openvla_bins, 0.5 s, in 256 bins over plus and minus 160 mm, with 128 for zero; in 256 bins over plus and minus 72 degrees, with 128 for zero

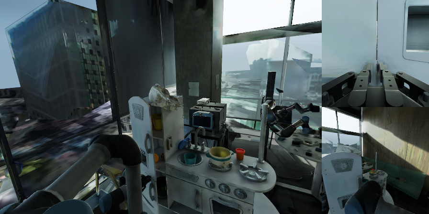R -82 457 998, 71 -13 69, 0 -98 -18, 15. Camera 585, -7 -97 -24

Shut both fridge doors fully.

140 124 141 131 128 125 45
